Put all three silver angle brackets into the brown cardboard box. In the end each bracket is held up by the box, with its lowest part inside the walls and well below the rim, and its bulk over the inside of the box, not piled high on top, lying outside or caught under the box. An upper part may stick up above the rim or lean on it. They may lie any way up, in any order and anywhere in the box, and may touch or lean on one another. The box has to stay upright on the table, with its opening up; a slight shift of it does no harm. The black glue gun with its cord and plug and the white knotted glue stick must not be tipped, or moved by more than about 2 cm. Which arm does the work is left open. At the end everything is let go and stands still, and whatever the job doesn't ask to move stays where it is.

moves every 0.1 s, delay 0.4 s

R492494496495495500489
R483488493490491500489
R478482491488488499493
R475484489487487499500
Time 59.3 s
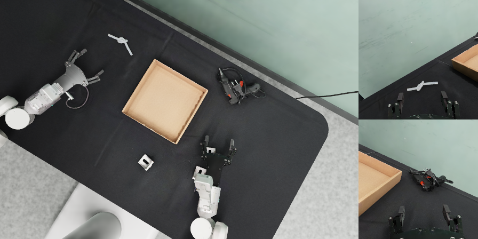C585 R528706254521517596594469485071e495672117 L432700313574513567559535428070e328670215

R473487488487487498500
R471490488487487498500
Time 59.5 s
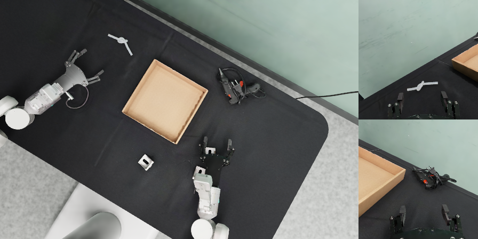C585 R525705253516523596595469491064e497670115 L432700313574513567559535428070e328670215

R469494488486486499500
R470495488486486499500
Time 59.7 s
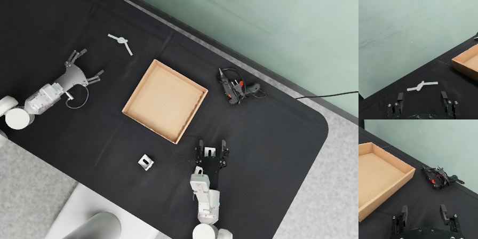C585 R520703251508532594595469503061e501666112 L432700313574513567559535428070e328670215

R470496488486486499500
R470498488486486499500
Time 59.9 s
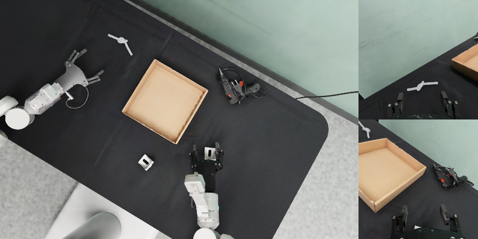C585 R515701248500541591594469514061e505662110 L432700313574513567559535428070e328670215

R471499488486487498500
R471500489487487498500
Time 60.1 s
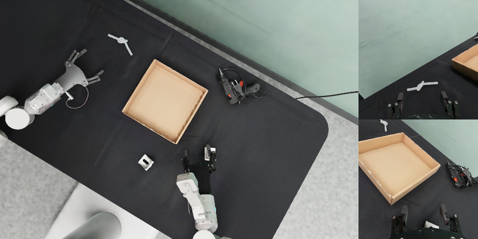C585 R509701245491551585592471527061e508659110 L432700313574513567559535428070e328670215

R471501489487486499500
R472502489486486499500
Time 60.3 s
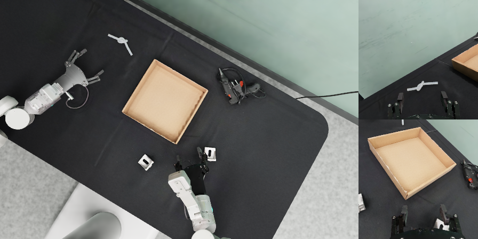C585 R502701242483560578588475539061e511656112 L432700313574513567559535428070e328670215

R484500496493492499500
R487500497494494499500
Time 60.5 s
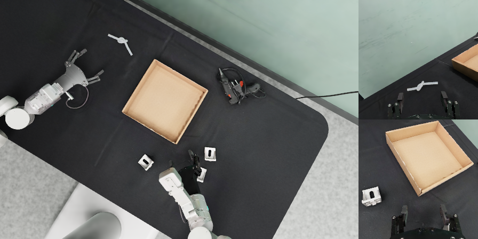C585 R496702239476569569584479550061e513654114 L432700313574513567559535428070e328670215

R484503492491493499500
R483501495492492500500
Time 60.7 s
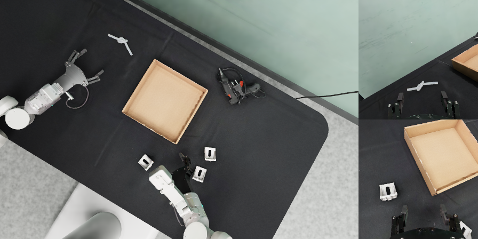C585 R490703236470575558578484560061e515652118 L432700313574513567559535428070e328670215

R489501498496495500500
R492501498496496499500
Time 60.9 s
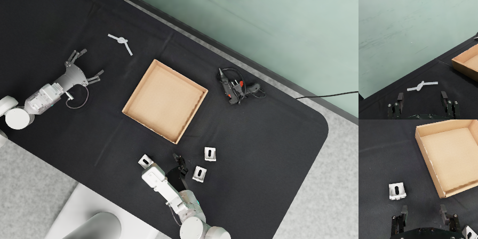C585 R487703235468579553575487565061e516651121 L432700313574513567559535428070e328670215

R492502496496496500500
R492500498497496500500
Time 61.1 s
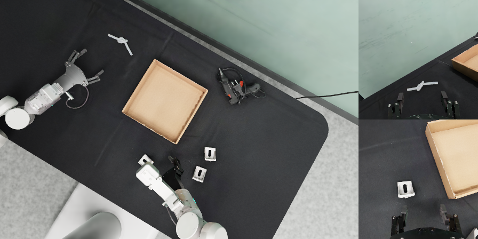C585 R483704233465582545571492570061e517651124 L432700313574513567559535428070e328670215

R494501497496497500500
R493501498496497500500
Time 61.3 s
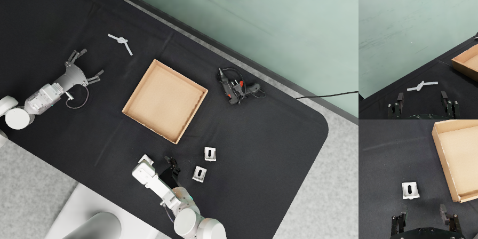C585 R481705232464584540568495573061e517650127 L432700313574513567559535428070e328670215

R496501499
R496500499499498499500
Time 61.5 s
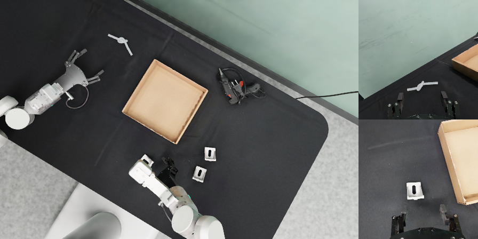C585 R479705231462585537566496575061e517650129 L432700313574513567559535428070e328670215

R495501498498497499500
R495500499
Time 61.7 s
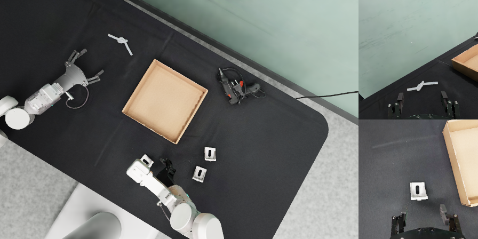C585 R478705231462586535565498576061e517650130 L432700313574513567559535428070e328670215

hold
hold
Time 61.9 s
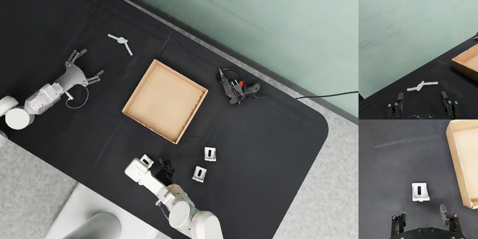C585 R477705230461586533564499577061e517650131 L432700313574513567559535428070e328670215

hold
R495510504
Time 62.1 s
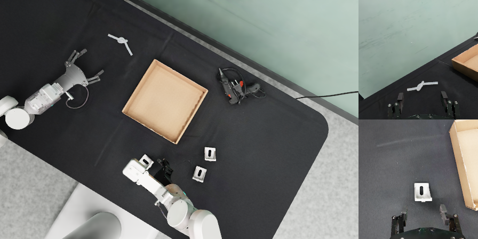C585 R476705230461587531562500578061e518649132 L432700313574513567559535428070e328670215

R491517507
R489519506499500501500
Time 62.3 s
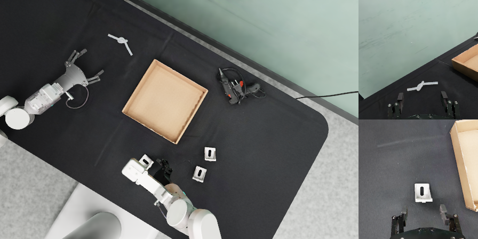C585 R476705230461587531562500578061e517649132 L432700313574513567559535428070e328670215

R493512504
R495509504
R495509504
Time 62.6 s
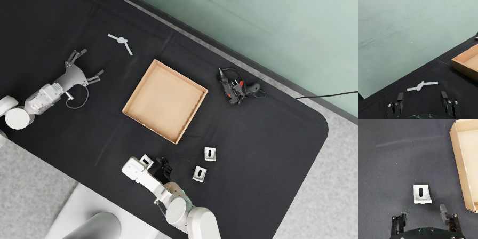C585 R474708231461587531562500578061e516651133 L432700313574513567559535428070e328670215

R494510503
R495508503
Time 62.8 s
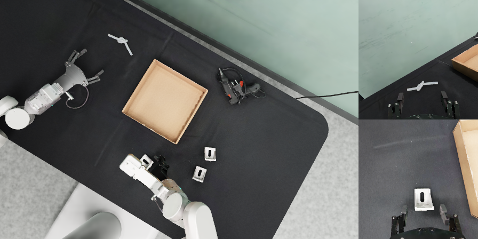C585 R473711232461587531562501578061e516652135 L432700313574513567559535428070e328670215

R496507503
R497506502
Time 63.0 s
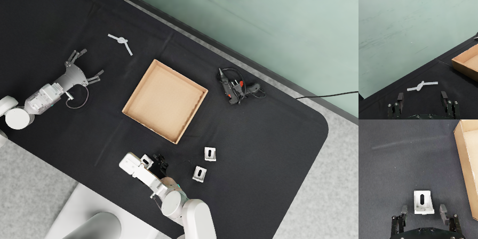C585 R472713233461587531562501578061e515653136 L432700313574513567559535428070e328670215

R497507502
R496507502
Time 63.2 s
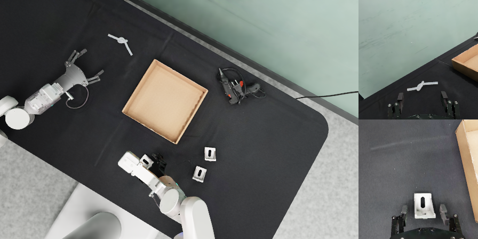C585 R471714234461587530562501578061e514654136 L432700313574513567559535428070e328670215

R497504501
R499502500
